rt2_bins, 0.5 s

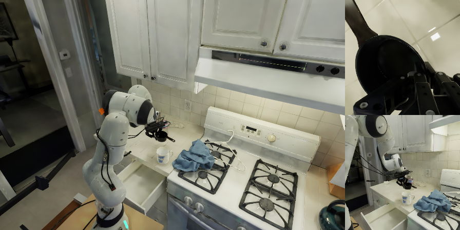R 593 110 103, 15 -15 -98, -74 64 -21, 5. Camera -342 -504 980, 76 39 -52, 46 -89 0

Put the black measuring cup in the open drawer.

0 128 128 128 128 128 128 254
